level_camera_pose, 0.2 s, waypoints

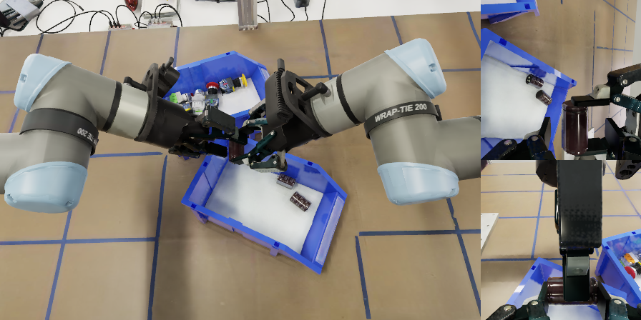R -30 502 252, -77 64 -1, -1 0 100, 52. L -41 498 253, 77 64 1, 64 -77 1, 61. Camera 766, -5 91 41, 100 5 0
R493626313423564499499500600052 L490624313577564501564423501061

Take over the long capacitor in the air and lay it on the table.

R493626313423564499499500600012 L491625313577564501564423500020
